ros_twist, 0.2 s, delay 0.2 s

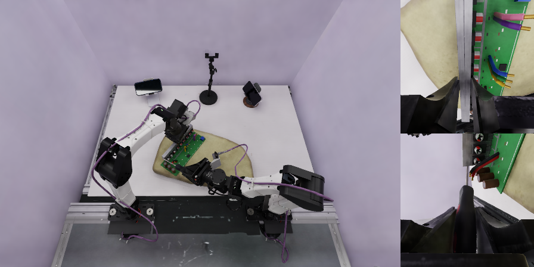R 146 67 139, 59 77 -26, -15 -21 -97, 27. L 308 111 113, 25 -18 -95, -57 -82 1, 16. Camera -157 3 970, 51 0 -86, 0 -100 0

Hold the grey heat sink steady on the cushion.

right_twist: {linear: {x: -0.016, y: 0.005, z: 0.001}, angular: {x: 0.01, y: -0.02, z: -0.03}}
right_gripper: {position: 0.000}
left_twist: {linear: {x: 0.000, y: 0.000, z: 0.000}, angular: {x: 0.00, y: 0.00, z: 0.00}}
left_gripper: {position: 0.000}
